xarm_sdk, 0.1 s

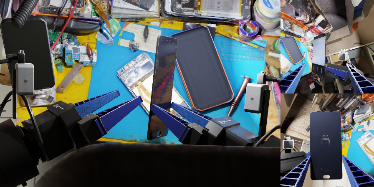R 264 -41 222, 58 78 -25, 22 -44 -87, 76. L 269 27 275, 54 -82 -17, -27 -37 89, 97. Camera 131 -1 952, 21 0 -98, 2 -100 0
right.set_servo_cartesian([264.2, -41.2, 221.9, -105.8, -25.2, -29.8])
right.set_gripper_position(624)
left.set_servo_cartesian([268.7, 26.5, 274.8, 100.9, -24.9, 28.9])
left.set_gripper_position(798)

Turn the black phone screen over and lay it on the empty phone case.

right.set_servo_cartesian([267.5, -55.1, 243.6, -97.9, -20.9, -35.9])
right.set_gripper_position(509)
left.set_servo_cartesian([276.7, 3.3, 277.4, 93.9, -18.6, 28.9])
left.set_gripper_position(792)
